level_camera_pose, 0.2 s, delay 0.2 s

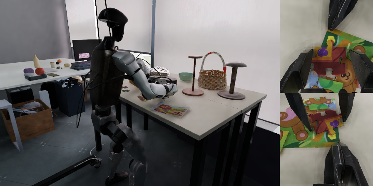R 124 389 1045, -32 54 78, 91 -4 40, 0. L 90 383 1081, 36 87 -35, -68 -1 -74, 58. Camera 400, 0 33 94, 100 0 0
R531597511468554578591496540000 L522596520536587465432499426058

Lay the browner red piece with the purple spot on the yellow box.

L522597520536587466432499426058
